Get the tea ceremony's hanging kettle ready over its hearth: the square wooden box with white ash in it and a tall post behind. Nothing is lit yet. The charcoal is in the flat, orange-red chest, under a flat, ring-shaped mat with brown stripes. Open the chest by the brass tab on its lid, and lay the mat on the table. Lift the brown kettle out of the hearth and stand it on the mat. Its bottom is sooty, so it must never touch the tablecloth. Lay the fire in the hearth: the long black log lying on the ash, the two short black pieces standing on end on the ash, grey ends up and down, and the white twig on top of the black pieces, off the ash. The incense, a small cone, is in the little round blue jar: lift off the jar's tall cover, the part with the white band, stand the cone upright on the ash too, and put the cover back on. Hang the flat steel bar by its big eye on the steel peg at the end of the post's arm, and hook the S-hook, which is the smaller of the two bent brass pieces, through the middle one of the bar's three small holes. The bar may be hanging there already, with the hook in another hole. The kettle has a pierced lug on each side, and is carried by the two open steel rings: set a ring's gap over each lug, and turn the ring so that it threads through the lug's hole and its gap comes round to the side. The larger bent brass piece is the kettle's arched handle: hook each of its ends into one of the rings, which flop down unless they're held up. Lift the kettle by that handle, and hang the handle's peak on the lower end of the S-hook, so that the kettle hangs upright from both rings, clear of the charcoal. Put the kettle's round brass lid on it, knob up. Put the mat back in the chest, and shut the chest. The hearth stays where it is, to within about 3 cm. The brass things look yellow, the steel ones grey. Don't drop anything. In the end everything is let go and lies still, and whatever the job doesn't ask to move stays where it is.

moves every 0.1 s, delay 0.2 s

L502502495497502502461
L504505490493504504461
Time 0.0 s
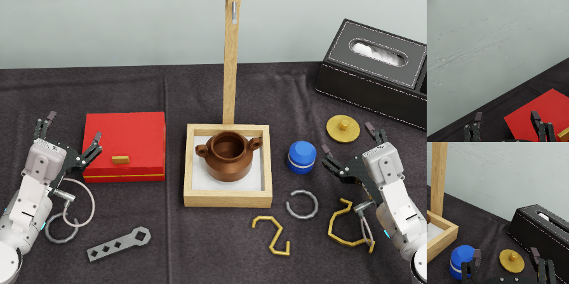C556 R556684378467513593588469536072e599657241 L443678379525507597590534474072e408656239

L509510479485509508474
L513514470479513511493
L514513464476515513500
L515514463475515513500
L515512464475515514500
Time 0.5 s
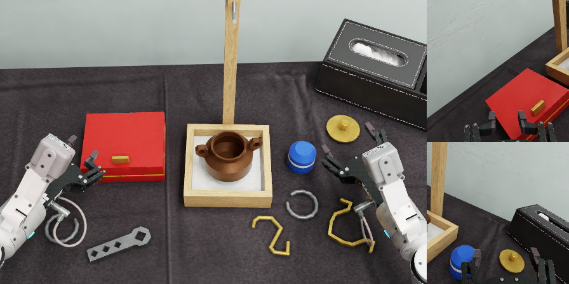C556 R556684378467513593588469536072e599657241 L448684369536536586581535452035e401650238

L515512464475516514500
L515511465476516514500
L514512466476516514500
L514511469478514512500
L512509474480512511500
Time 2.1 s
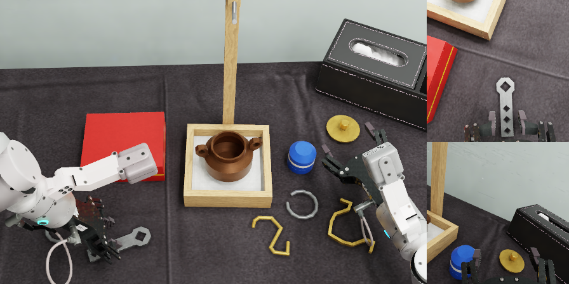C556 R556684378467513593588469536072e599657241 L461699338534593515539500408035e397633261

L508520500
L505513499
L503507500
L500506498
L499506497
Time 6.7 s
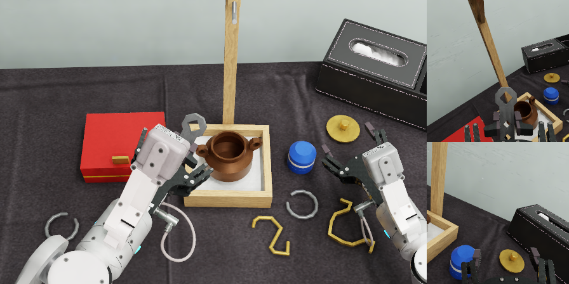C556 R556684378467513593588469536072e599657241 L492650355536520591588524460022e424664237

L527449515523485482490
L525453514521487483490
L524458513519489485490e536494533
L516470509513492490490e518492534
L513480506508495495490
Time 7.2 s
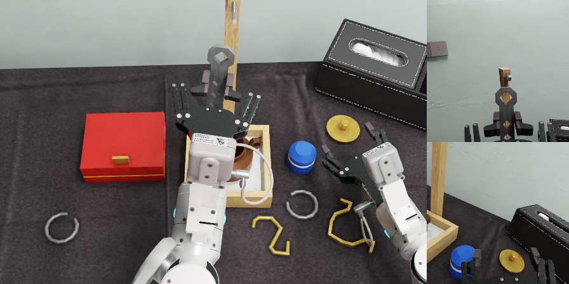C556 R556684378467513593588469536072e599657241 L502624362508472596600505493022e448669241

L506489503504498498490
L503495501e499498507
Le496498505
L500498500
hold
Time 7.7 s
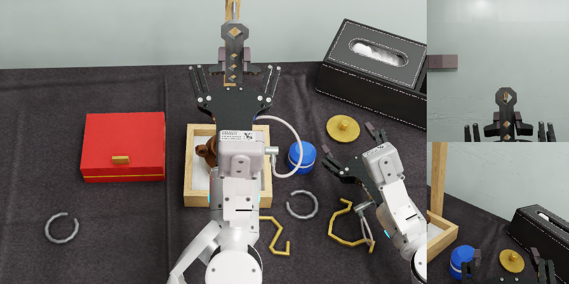C556 R556684378467513593588469536072e599657241 L506618365500463593600499500022e453667250

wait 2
L499500505
L499501509
L499502512e493493518
L500502512501499500490e491492521
L501501510
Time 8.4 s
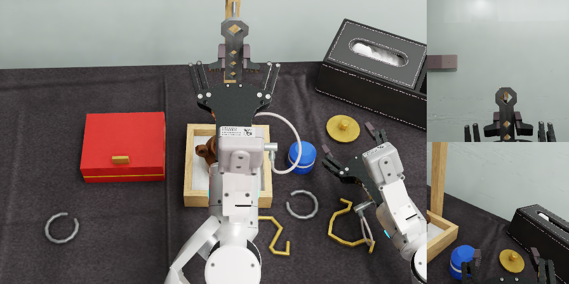C556 R556684378467513593588469536072e599657241 L506618367500463593600499500022e452666252

L502504509
L501505508
L501504508e492493514
L500503509e490491517
L501502508
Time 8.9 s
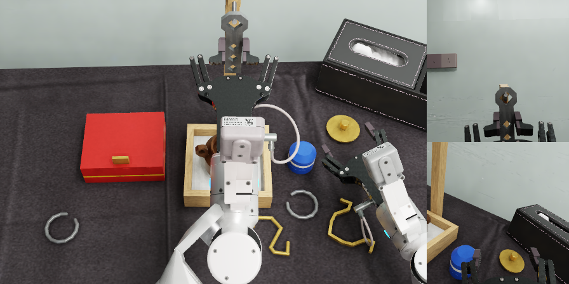C556 R556684378467513593588469536072e599657241 L506621371499462593600499500022e450664258

L501504505
L500505503
L500502502e496496506
Le496496506
hold
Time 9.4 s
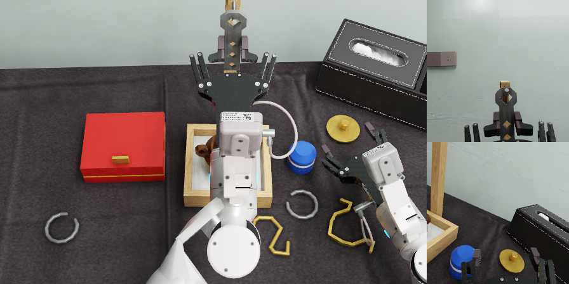C556 R556684378467513593588469536072e599657241 L506623374499462592600499500022e448662262

hold
hold
R500500500500500500460 L500500500500500500514
R500500500500500500460 L500500500500500500511
R500500500500500500460 L500500500500500500509
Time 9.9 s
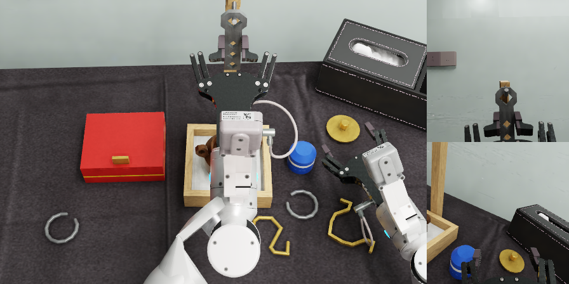C556 R556684378467513593588469536066e599657241 L506623374499462592600499500022e447661263

R500500500500500500475
R500500500500500500487
R500500500500500500495
hold
hold
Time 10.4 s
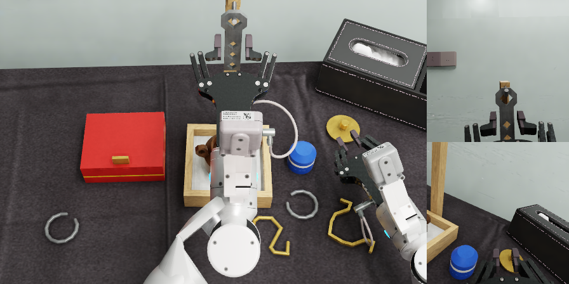C556 R556684378467513593588469536018e599657241 L506623374499461592600499500032e446661263

hold
R496502496495500499500 L500503494
R491505491490499497500 L500505489
R481507481480498494500 L500510479
R473511472470498492500 L499513471
R466507468467497491500 L492526470492509506500e456503480
R465504470467496491500 L484535473486518512500e429495476
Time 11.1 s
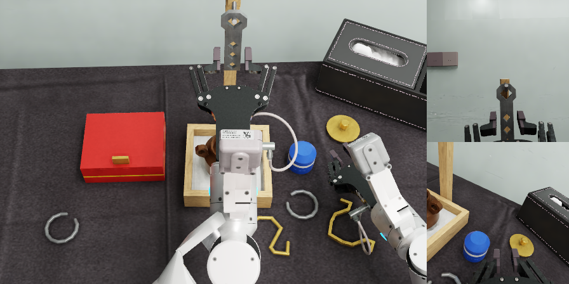C556 R552690372469538587586473543017e601655242 L506625369499461592600499501032e442662259

R463503471468496492500 L475535477485523517500
R463503473468497492500 L473535480484524518500
R464504475469497492500 L469534482484524518500
R476508473467497488500e507416586 L470534482484524518500
R487509475470498487500e501417576 L469534483484524519500
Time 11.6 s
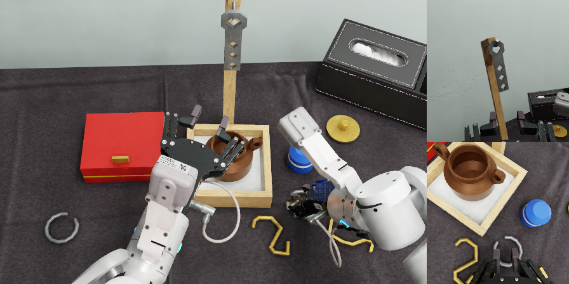C556 R534696355473583549581491558017e598649259 L499644356540492591591516462032e411654248

R497506480474499486500e494425564 L469533485484524519500
R508502490483501488500e495440545 L468533487484524518500
R511497500493501491500e497458526 L467535488484523518500
R509494508501500495500 L467535488484523519500
R502498502 L469535488484524518500
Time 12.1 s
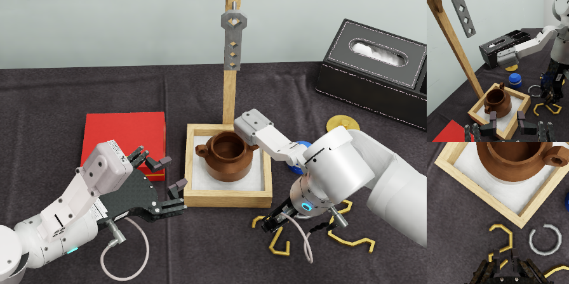C556 R527699346483597519579502562017e598627282 L486663345573535559556519419032e390632246

L472530491485521516500
Re502483506 L476528492486519515500
Re502478507 L485518495491514510500
R504498503 L492510499494508506500
R502499502 L497505499497504502500
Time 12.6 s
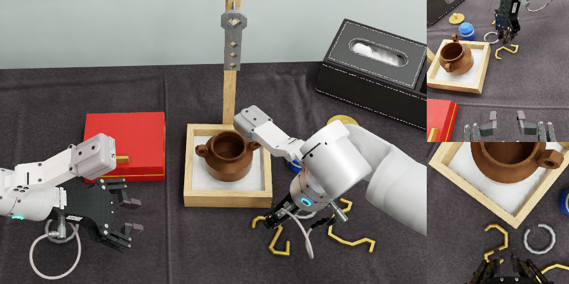C556 R528699346485597519579500562017e598620285 L472681337572568514515504401032e390626256

hold
hold
hold
hold
R500506501
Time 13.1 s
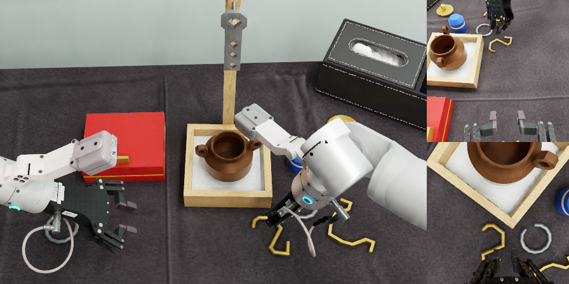C556 R529699347485597519578499562017e598618286 L471683337571570507510500400032e392626260

R499511501
R496520501499500501500
R494525501e490497508
R497520500e492492508
R500511502
R499504502
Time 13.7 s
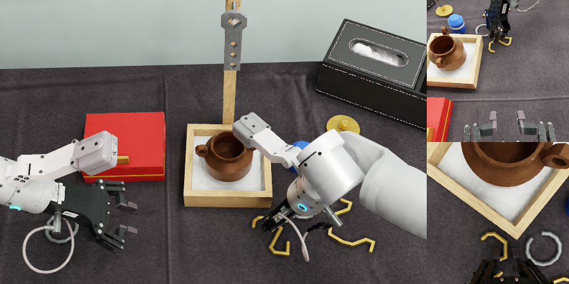C556 R527706348484597519579501562017e596618287 L471683336571570507510500400032e392626260

hold
hold
hold
hold
R499501499500500500483
R500501499500500500483
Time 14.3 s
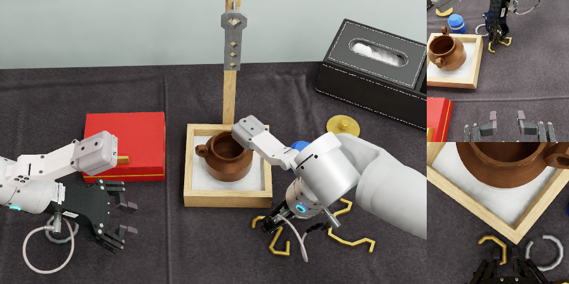C556 R527708349485597519579500562017e595617288 L471683336571570507510500400032e392626260

R500500500500500500491
R500499500500500500495
R500499500500500500495
R500500500500500500495
R501493501
R500486501
R496485498500485500495
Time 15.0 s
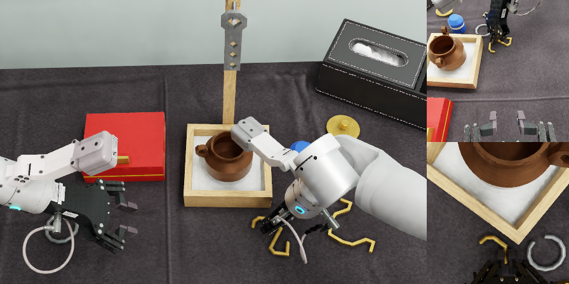C556 R527708348484597519579501562005e595616288 L471683336571570507510500400032e392626260

R492489494501471500495e500471507
R493494491500466499495e496465510
R494495492501464499495
R492496493501464499495
R493498492501464499495
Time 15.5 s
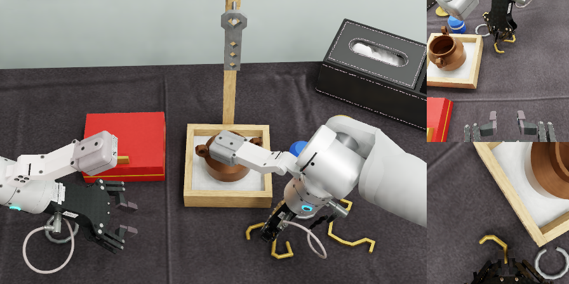C556 R523705344477597510547502588005e594607291 L471683336571570507510500400032e392626260

R492498492501465499495
R493498492501465499495
R492498492501464499495
R492498492501464499495
R491499492501465499495
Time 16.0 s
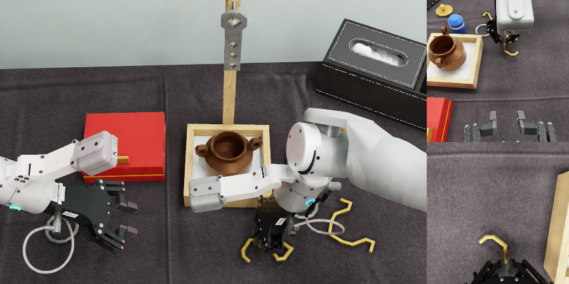C556 R518704338475597495482501598005e586598295 L471683336571570507510500400032e392626260

R491499492500465499495e482503506
R493504494500471500495e484509505
R492510495500479501495
R496511497500489500495
R499510499
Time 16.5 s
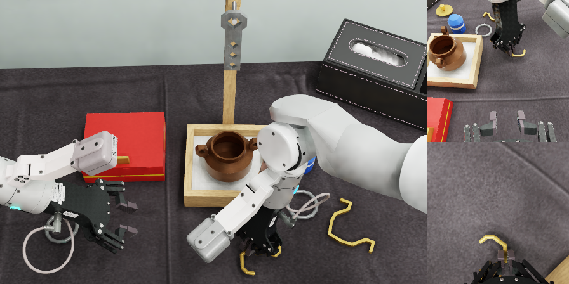C556 R514705333482597482429500571005e577598298 L471683336571570507510500400032e392626260

R501506501
R500502501
hold
hold
R500500501501500500514 L500500500500500500485
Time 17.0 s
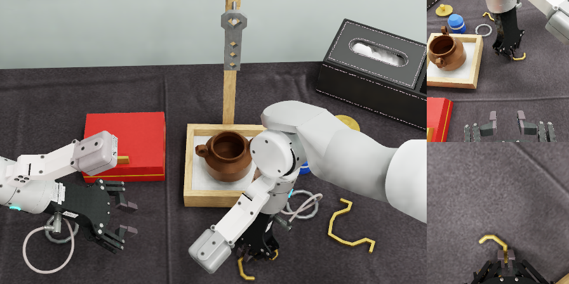C556 R513708332484597481425501566005e574601298 L471683336571570507510500400032e392626260

R500500501501500500508 L500500500500500500485
R501500500500501500505 L500500500500500500490
hold
hold
hold
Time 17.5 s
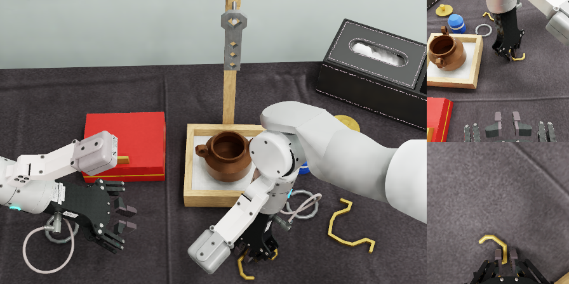C556 R513708333483597481425500566012e574600298 L471683336571570507510500400017e392626260

hold
R502494501
R503487502
R505474506500502502500 L507502500500502501500
R507465508500505505500 L513504499500503502500
R515466512501515514500 L530509498501507503500
R521470514502524522500 L542513498501511505500
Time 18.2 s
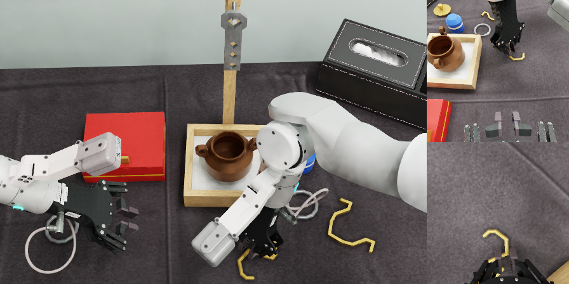C556 R515702333481596481427499568012e579598297 L473684336570571506508500400017e394627262

R529473514501528524500 L553515496501513506500e533504535
R527472513500527524500 L555516498501513506500e537501537
R526473512501527525500 L555517498501514506500
R527474512501527525500e546516453 L556517498501514506500
R528475511500527525500 L551515498501513506500
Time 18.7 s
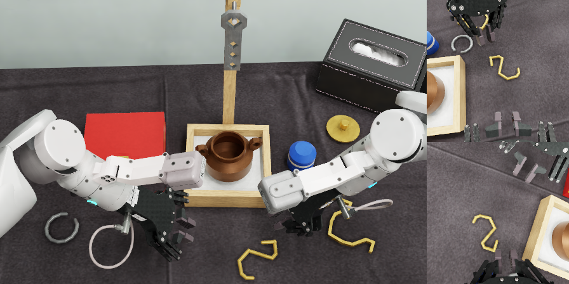C556 R525688340442581498467478592012e605597283 L495692335563577493488501401017e407630275

R527474512500528525500 L545513498501511505500
R527475511500527524500 L530509500501507503500
R527475510501526524500 L519505500501505502500e519490512
R528476510501527524500 L507503502e508488508
R528477510500527524500 L500500503
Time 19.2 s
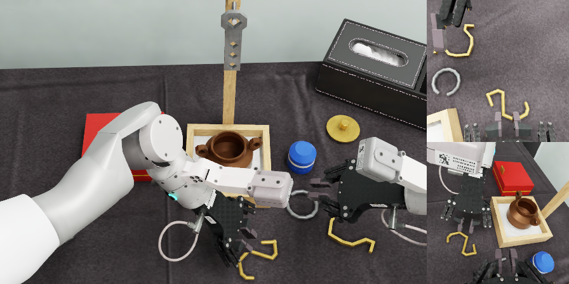C556 R538674348419548534525476594012e623603262 L517699334554582482470500405017e427631288

R525478509500524523500 L498500502
R523480508500522521500 L499499502
R515486505500515514500
R509491502500509508500 Le498492503
R503494502501504504500 Le498492503
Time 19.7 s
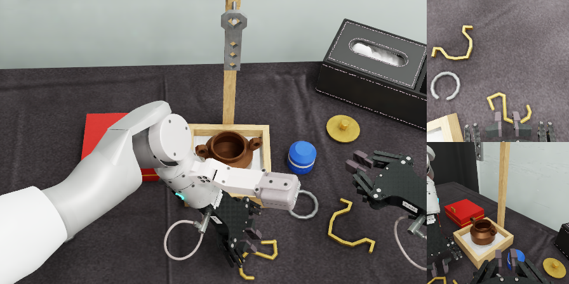C556 R551663353429518568569496572012e628605250 L518699334553583482468500405017e429628290

R501497501 L497500503
R499497501 L498500502
R499497502 L499499502
R499497502
R499497501
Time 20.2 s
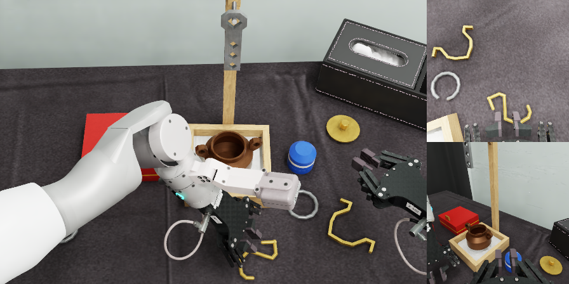C556 R552662354432514572573500568012e629606249 L518699334553583482468500405017e429626290

R499497501
R499497501
R499497502
R499497502
R499497501
R499497501
R499497501
R499497501
R500497501
R500498501
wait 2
L502505499
L505510498
L510518495
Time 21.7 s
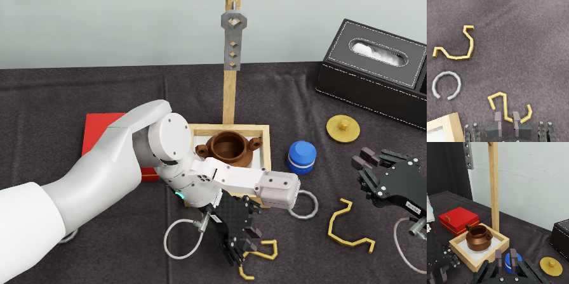C556 R552662354432514572573500569012e629606249 L518699335553583483469500405017e429626290

L513522493
L511518494
L507512495
L503506498
L501503498e502496502
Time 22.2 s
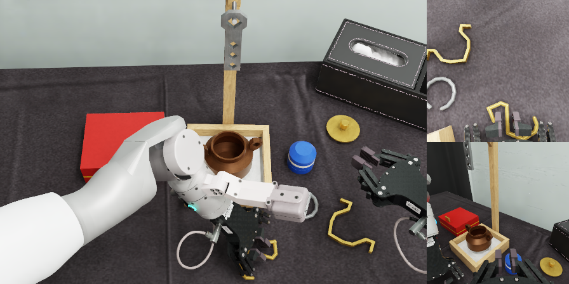C556 R552661354432514572573500569012e629606249 L522706334553583483469500405017e433629290

Le501496502
hold
hold
hold
L500501500500500500482
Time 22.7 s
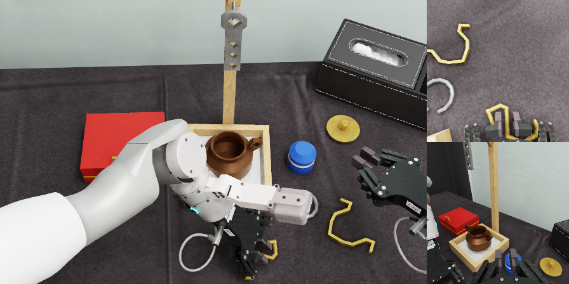C556 R552661354432514572573500568012e629606249 L523707333553583483469500405017e434629291

L500500500500500500482
L500500500500500500492
hold
hold
hold
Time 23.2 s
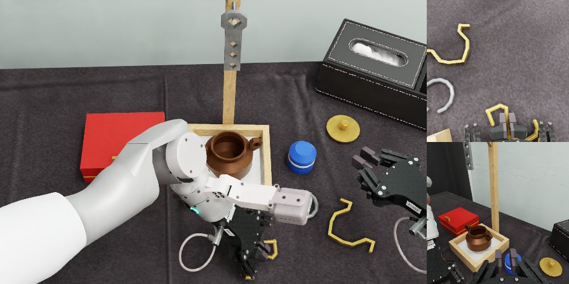C556 R552661354432514572573500568012e629606249 L523707333553583483469500405005e434629291

L500494500
L500488500
L497475503493494496496
L494465507487488491496
L488464513483481488496
L486467514479478486496
L484469513477478485496
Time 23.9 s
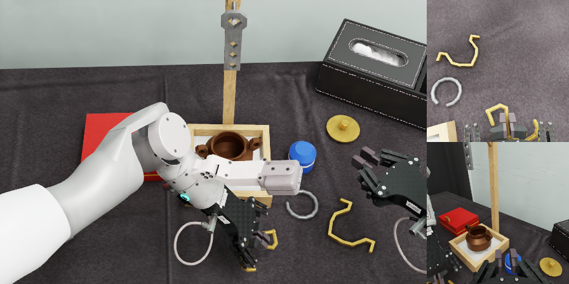C556 R552661354432514572573500568012e629606249 L521696334563575479480490403005e429628290

L484470514477477485496
L485470516477477485496e478507486
L487470516477477485496e480507485
L487471519478478486496
L488470519477478485496
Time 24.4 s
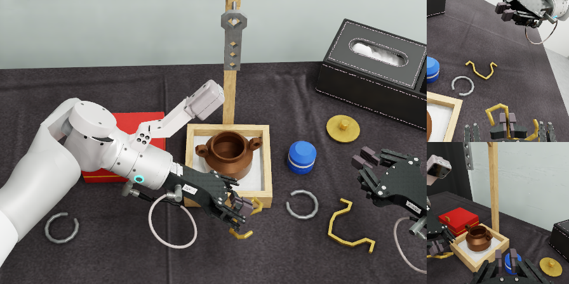C556 R552661354432514572573500568012e629606249 L515678341588545486510452413005e419632283

L490469522477477485496
L491470524477478485496
L493469526477478485496
L494469528478478485496
L496468529478478484496
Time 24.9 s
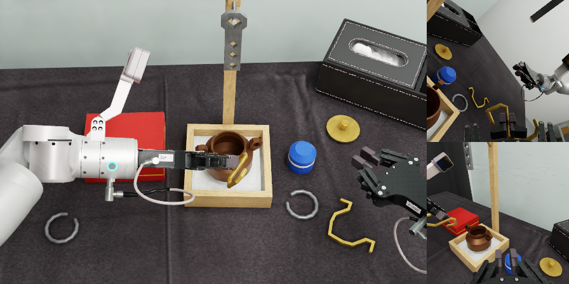C556 R552661354432514572573500568012e629606249 L510662354598517513521417448005e414639274

L497468529478478484496
L498470526480480485496
L498472523482482486496
L499481516487488491496e514515492
L500487508492493494496e514512494
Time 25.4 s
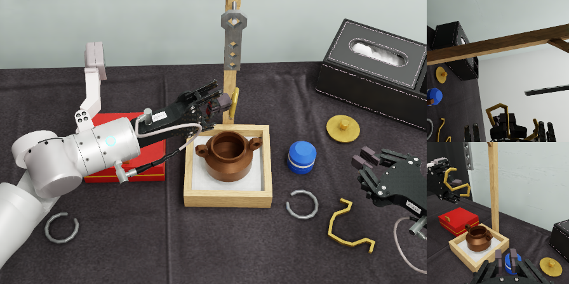C556 R552661354432514572573500568012e629606249 L506647370588502548507401491005e417649266

L500492504497496496496
L500497500
hold
hold
hold
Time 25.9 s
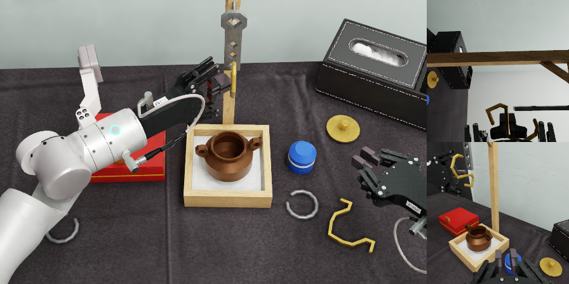C556 R552661354432514572573500568012e629606249 L506642373583501556500400501005e421653264

L500500503
L500500506
L500501507
L500500506500501499496
L501501509501501499496e510501505
L501500512e512500507
L501498513502500499496
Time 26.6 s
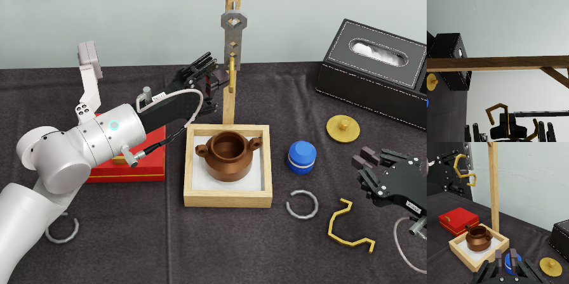C556 R552661354432514572573500568012e629606249 L505643376583500555500400500005e422652266

L500498513503500500496
L500501508499500500496
L501501504496500500496
L501503499491500500496
L500503497486500500496
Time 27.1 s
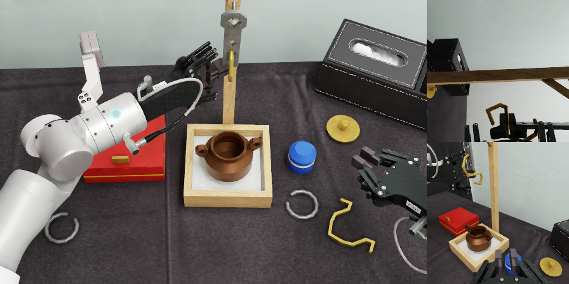C556 R552661354432514572573500568012e629606249 L505643381583499555499400500005e426651270

L500502495484500501496
L500502495484500501496e514507498
L499501497488500501496e519509498
L501499498492500499496
L500499498494500500496
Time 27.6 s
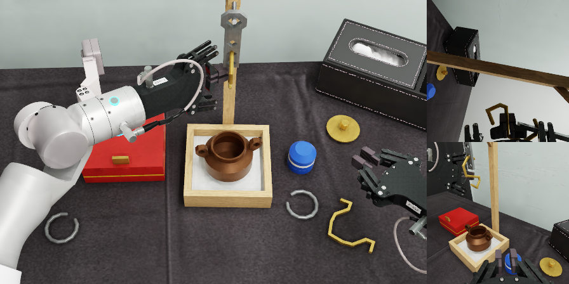C556 R552661354432514572573500568012e629606249 L505645379583514554500403525005e428652270

L500499497495500500496e515506498
L500499497e520509496
L501499496
L501500497
Le505503498
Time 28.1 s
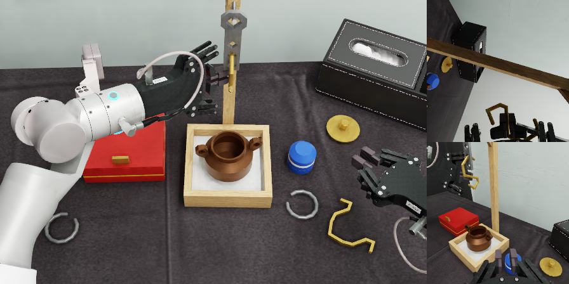C556 R552661354432514572573500568012e629606249 L505645378583518552500406533005e435655269

hold
hold
hold
hold
L500500500500500500514
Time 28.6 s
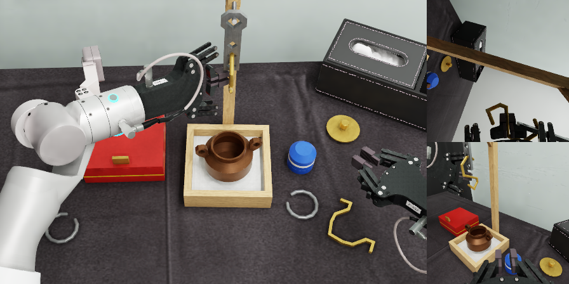C556 R552661354432514572573500568012e629606249 L506645377583518552499406533005e436656269

L500500500500500500508
L500500500500500500505
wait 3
L494499497
L489497493
L479496489e502508488
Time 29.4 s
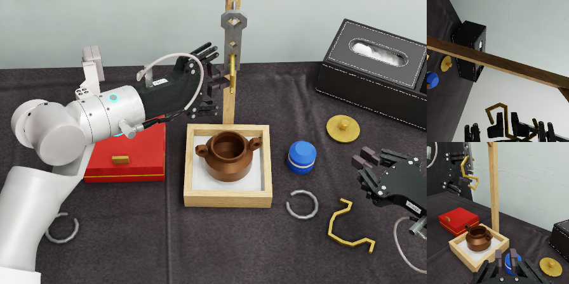C556 R552661354432514572573500568012e629606249 L505644377583518552499406533013e436656268

L474496486e504510486
L479495489
L485496493
L491499497
L496500499e506502498
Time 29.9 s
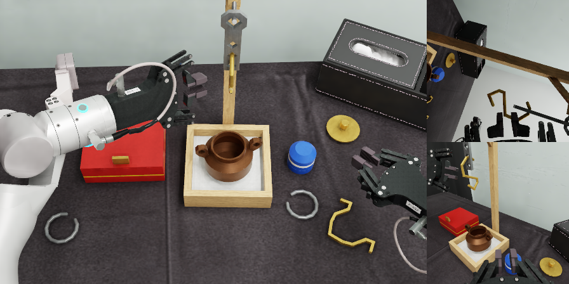C556 R552661354432514572573500568012e629606249 L497642371583518552499406533013e436659264

Le508502499
hold
hold
hold
hold
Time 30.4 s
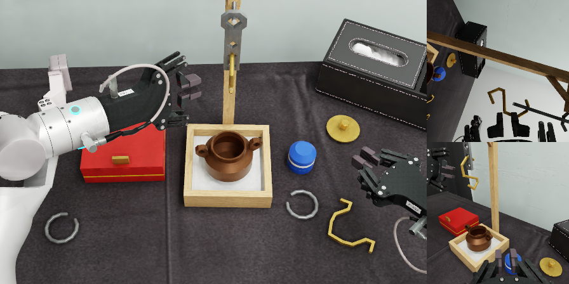C556 R552661354432514572573500568012e629606249 L495642370583518552499406533013e437660263

L497505500502499504529
L494509499505498508529
L487518497510495517519
L482527496513494524500e493508481
L480531493515494527500e491509476
L480531493516493528500
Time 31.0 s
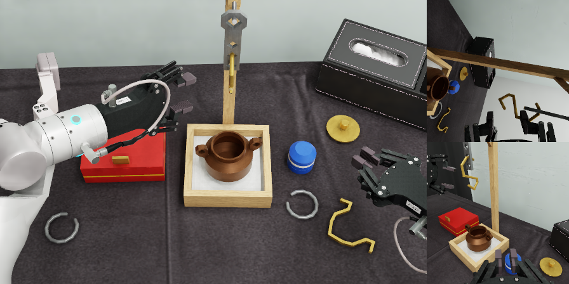C556 R552661354432514572573500568012e629606249 L491648370576528559516404524041e435661259

L480532492516493529500
L481533492516493529500
L481534491516494529500
L482535491516494529500
L482535491515494528500
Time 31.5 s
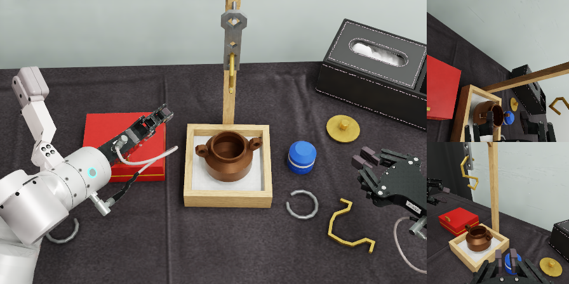C556 R552661354432514572573500568012e629606249 L478664368545541579563423504041e429665246

L483536490515494528500
L482536491515494529500
L482539491514494529500
L483537492513494527500
L485534492511494524500
